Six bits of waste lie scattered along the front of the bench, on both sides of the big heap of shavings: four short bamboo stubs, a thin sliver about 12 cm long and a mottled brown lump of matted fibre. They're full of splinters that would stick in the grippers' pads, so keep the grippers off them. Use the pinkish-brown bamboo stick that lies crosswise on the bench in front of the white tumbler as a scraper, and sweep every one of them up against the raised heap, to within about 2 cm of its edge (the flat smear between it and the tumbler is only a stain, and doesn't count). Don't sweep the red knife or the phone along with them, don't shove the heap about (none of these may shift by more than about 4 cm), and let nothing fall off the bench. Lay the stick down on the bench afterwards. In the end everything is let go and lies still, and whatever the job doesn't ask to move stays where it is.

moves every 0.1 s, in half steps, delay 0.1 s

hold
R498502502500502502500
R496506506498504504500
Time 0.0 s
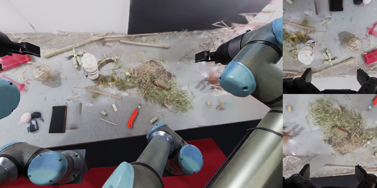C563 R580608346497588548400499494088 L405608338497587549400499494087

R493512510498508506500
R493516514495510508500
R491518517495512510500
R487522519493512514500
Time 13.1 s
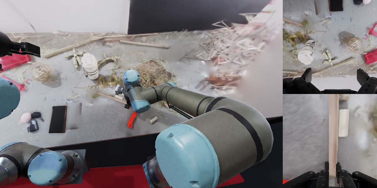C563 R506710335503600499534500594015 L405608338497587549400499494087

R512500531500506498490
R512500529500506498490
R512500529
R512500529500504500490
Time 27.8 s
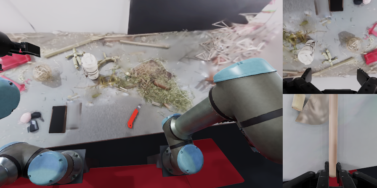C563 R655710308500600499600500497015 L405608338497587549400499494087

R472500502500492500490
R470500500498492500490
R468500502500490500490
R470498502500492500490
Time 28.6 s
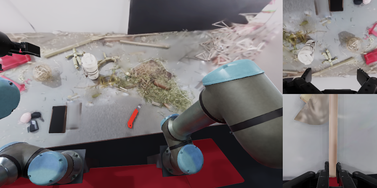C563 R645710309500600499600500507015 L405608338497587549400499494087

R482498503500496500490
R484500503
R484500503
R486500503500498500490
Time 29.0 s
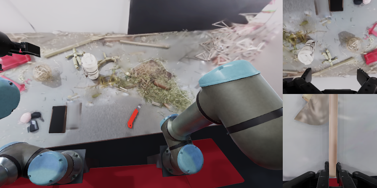C563 R642710310500600499600500508015 L405608338497587549400499494087

R488500503
R490500501
R488500501500498500490
R490498501
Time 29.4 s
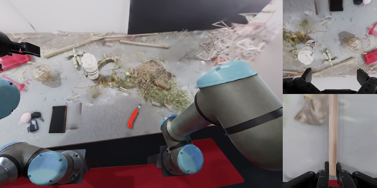C563 R640710310500600499600500509015 L405608338497587549400499494087

R490498501
R492500501
R492500501500498500490
R494500502
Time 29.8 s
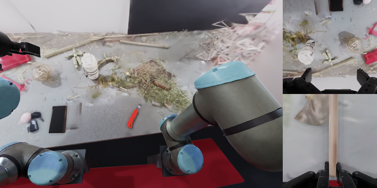C563 R639710310500600499600500510015 L405608338497587549400499494087

R494500502
R494500502
R494500502
R494500502
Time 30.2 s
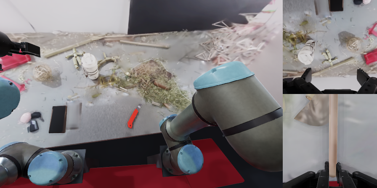C563 R638710310500600499599500511015 L405608338497587549400499494087

R494500502
R494500502
R496500502
R494500502
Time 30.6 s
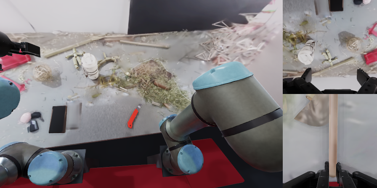C563 R637710311500600499599500511015 L405608338497587549400499494087

R494500502
R494498502
hold
hold
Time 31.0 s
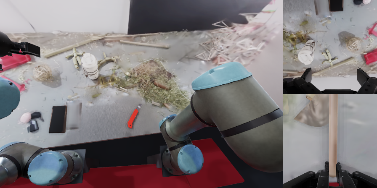C563 R636710311500600499599500511015 L405608338497587549400499494087

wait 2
R498500500500494500490
R496500500500488500490
R496500498500484500490
R496500498500484500490
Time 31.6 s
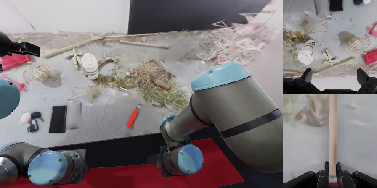C563 R636709311500600499599500515015 L405608338497587549400499494087

R496500498500488500490
R498500500500490500490
R498500500500492500490
R498500500500492500490
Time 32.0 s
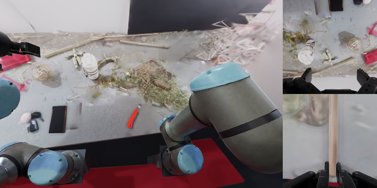C563 R635709311500600499597500523015 L405608338497587549400499494087

hold
hold
hold
hold
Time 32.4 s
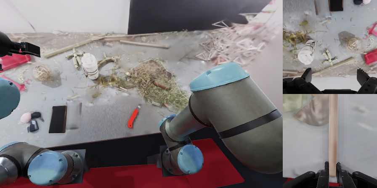C563 R635709311500600499597500525015 L405608338497587549400499494087

R510500503
R520500503
R530500506
R528500506
R520500505
R516500503
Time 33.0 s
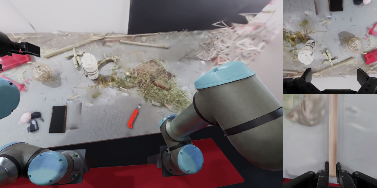C563 R639709312500600499597500525015 L405608338497587549400499494087

R516500501
R514502501500502500519
R508504501500502500519
R504502500500500500521
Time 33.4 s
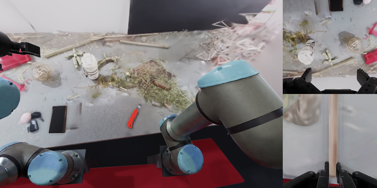C563 R641710312500600499597500525019 L405608338497587549400499494087

R504498500500500500512
R502486500500500500506
R502474500
R502466500
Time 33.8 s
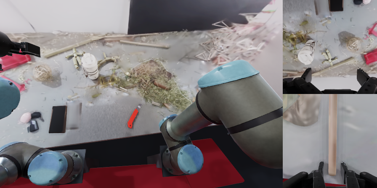C563 R642709312500600499597500525038 L405608338497587549400499494087

R502478500
R502478500500500500540
R502476500500500500540
R502474500500500498540
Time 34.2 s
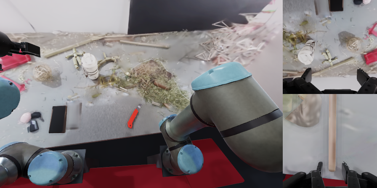C563 R642704313500600499597500525047 L405608338497587549400499494087

R502488500500500498534
R502496500500500500522
R500500498500500500509
hold
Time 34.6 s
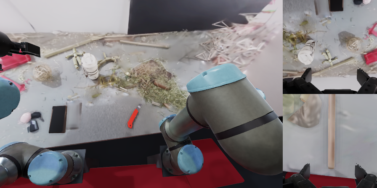C563 R642702313500600499597500525087 L405608338497587549400499494087

hold
R504486500
R510446503
R512398503
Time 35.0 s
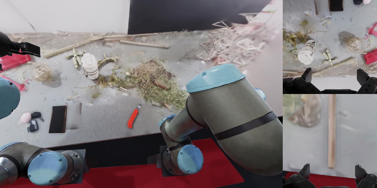C563 R642700313500600499597500525087 L405608338497587549400499494087

R506366502
R494368498502500500500
R490404497
R494454498
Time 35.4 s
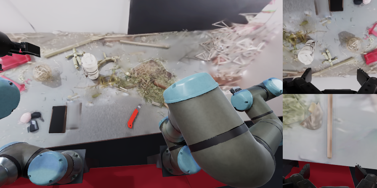C563 R642676313500600500597500525087 L405608338497587549400499494087

R500488498
R500498500
hold
hold
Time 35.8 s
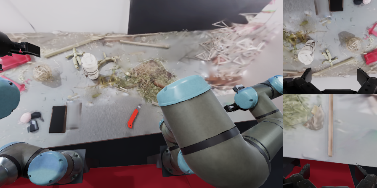C563 R642675312500600500597500525087 L405608338497587549400499494087

hold
hold
hold
hold
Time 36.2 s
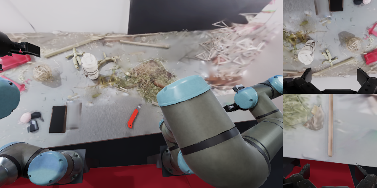C563 R642675312500600500597500525087 L405608338497587549400499494087

hold
hold
hold
hold
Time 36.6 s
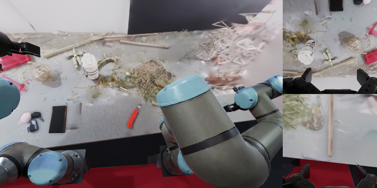C563 R642675313500600500597500525087 L405608338497587549400499494087

hold
hold
hold
hold
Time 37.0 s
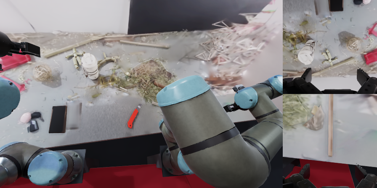C563 R642675313500600500597500525087 L405608338497587549400499494087

done
